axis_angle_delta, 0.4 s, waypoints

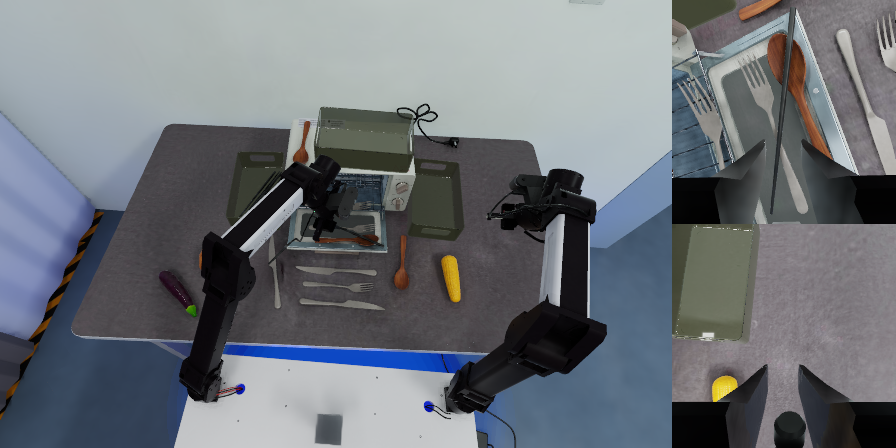R 390 -421 208, 49 0 -87, -2 -100 0, 24. L 417 5 119, 10 -40 -91, -92 31 -24, 29. Camera -90 8 939, 52 0 -85, 4 -100 2

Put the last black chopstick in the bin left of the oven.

right position: 0.0 0.0 0.0; rotation: 0.25 0.67 -0.70 0.1; gripper: 2.4
left position: -0.1 -2.3 -1.1; rotation: 0.13 0.08 -0.99 6.8; gripper: 3.0
